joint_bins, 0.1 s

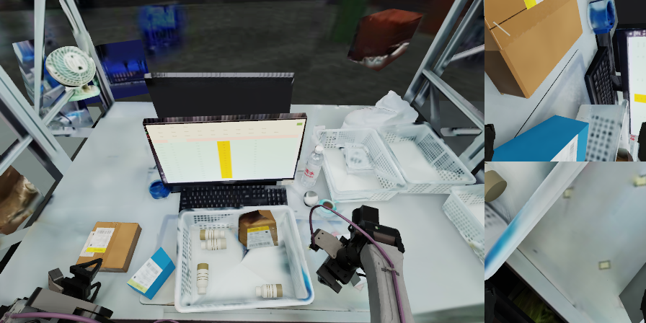R joints -18 70 59 -76 -12 -64, 194 -259 165, 12 17 -98, 72 -69 -3, 89. L joints 77 91 46 -49 61 12, 193 424 123, 85 -22 -48, 43 -25 87, 89. Camera -55 -6 880, 68 0 -73, -1 -100 0

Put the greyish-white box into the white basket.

116 131 129 132 127 130 255 126 126 132 120 123 143 255
